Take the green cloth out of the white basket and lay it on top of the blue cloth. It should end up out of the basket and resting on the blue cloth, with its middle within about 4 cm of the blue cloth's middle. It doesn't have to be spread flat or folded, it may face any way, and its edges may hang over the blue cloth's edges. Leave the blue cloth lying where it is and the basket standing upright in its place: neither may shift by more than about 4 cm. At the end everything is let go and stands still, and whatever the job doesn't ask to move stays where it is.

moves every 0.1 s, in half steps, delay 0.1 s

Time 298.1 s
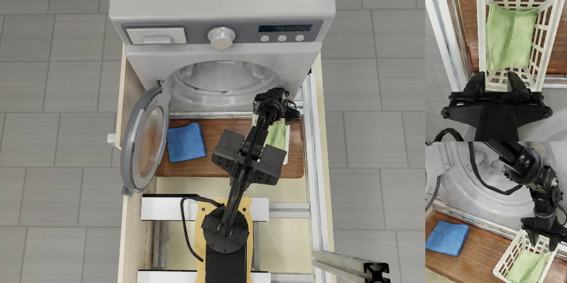C575 R536722317518598498402519509030

R505520489
R509518486
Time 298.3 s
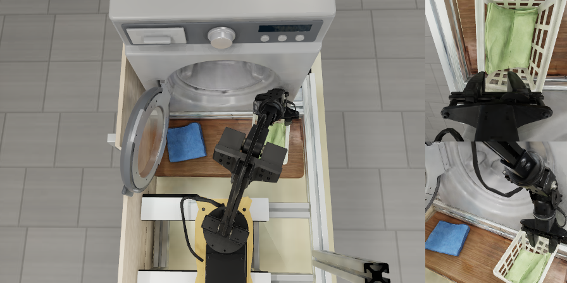C575 R536724317518598498402518509030

R513518486
R513516486
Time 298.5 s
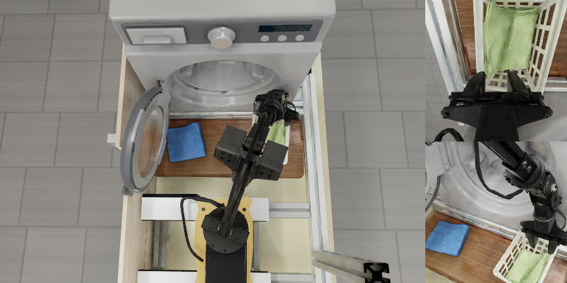C575 R536726317518598498402518509030

R511510487
R506510487
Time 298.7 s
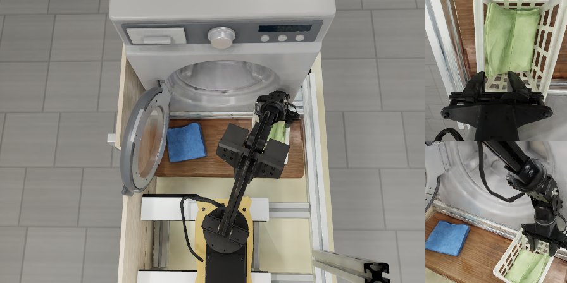C575 R537727316517598498402517510030

R504514491
R503518490
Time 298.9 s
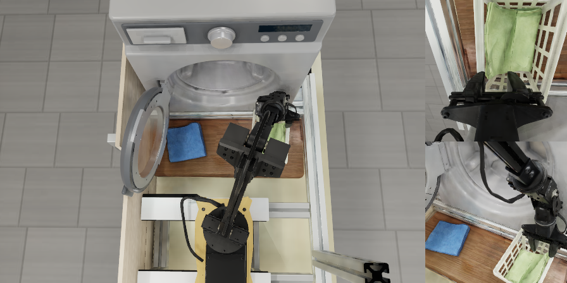C575 R537728317518598498402518509030

R502514487
R503508488497504501470
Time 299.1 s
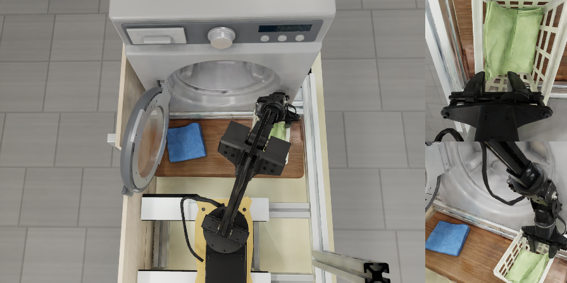C575 R537729317518598499402518509030

R503506488497504501470
R502506487497504501483
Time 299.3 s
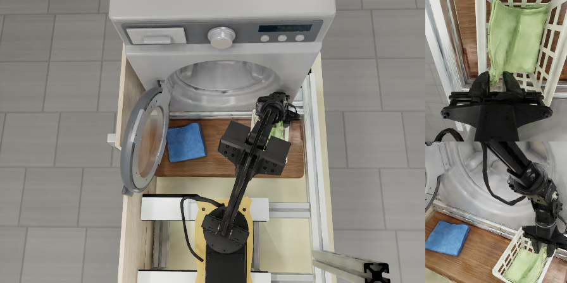C575 R537728317518598499402518508016

R502506487497504501484
R501506489497504501484
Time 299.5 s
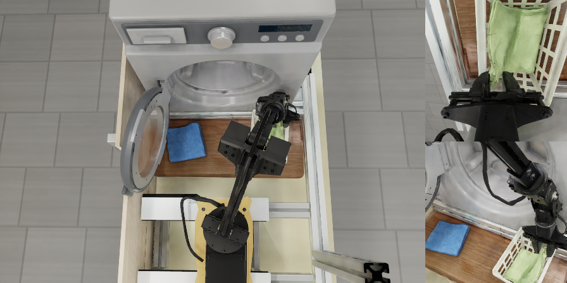C575 R537728317518598499402518509016

R501506489
R500506487
R502506487
R501504489
R501506489
R502506487
R502506487
R501506489
R501504489
R502506487
R502506487
R501504489
R501504489
R490482493500502513490
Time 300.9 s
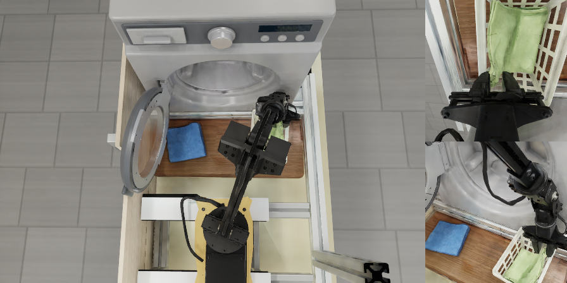C575 R537728317518598499402518509016

R481460498500502527490
R486432498501506521485
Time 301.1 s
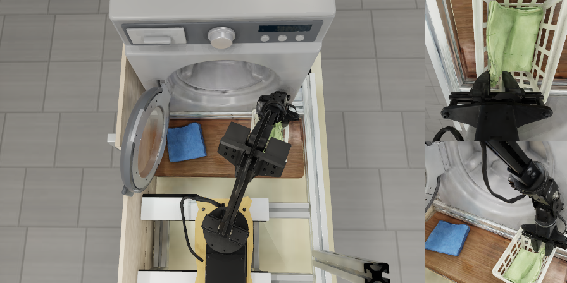C575 R534726317508600498401508509011

R499414497502506510489
R502402496504504502490
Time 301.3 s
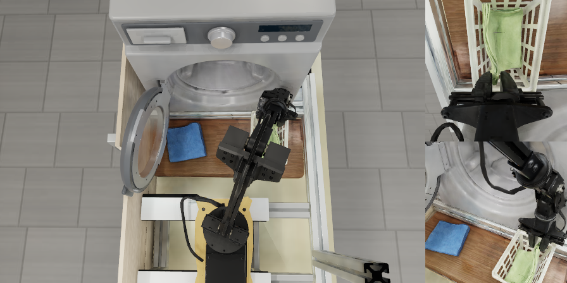C575 R533719317504600496401504509010

R501400498504504500490
R497400496503504499490
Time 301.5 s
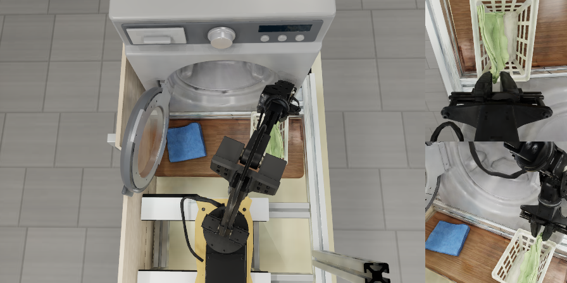C575 R533710317503600496401504510010

R494400499
R495438497
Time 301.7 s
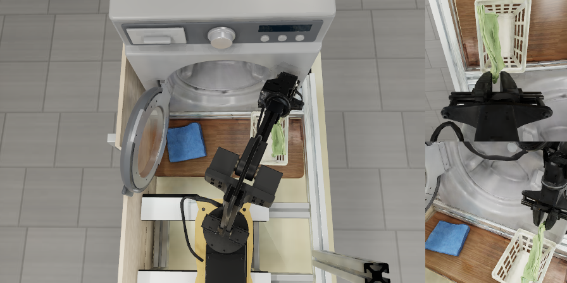C575 R533700317504600496401504510010

R500476496
R499496493
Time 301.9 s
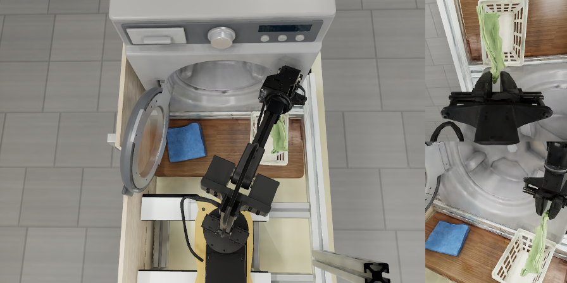C575 R533697317505600498401505510010

R499496493
R499496493
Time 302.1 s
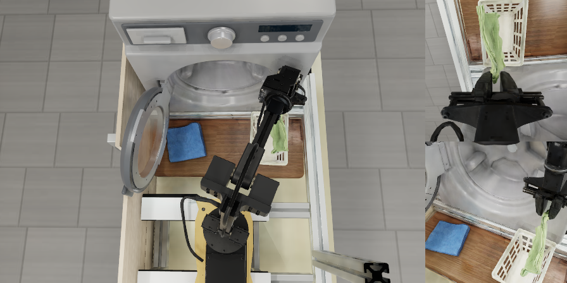C575 R533697317505600498401505510010

R499498493
R499496493
R499496493
R499498493
R499496493
R499496493
R499498493
R499496493
R468498493501500512490
R436502494500496522490
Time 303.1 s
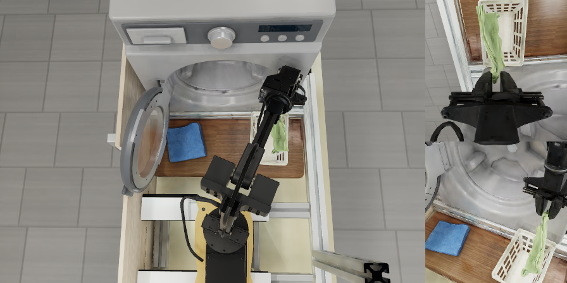C575 R531697318502600499401502512010

R423502494499492526490
R448502493499492515490
